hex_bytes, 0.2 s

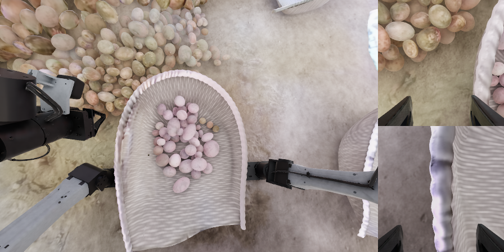R 615 424 -55, 8 90 42, 97 3 -24, 65. L -259 346 119, 6 85 52, 99 1 -12, 50. Camera 573, 2 97 25, 100 -3 0

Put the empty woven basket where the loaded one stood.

8008008007F98007FC5758008008008008008007C8
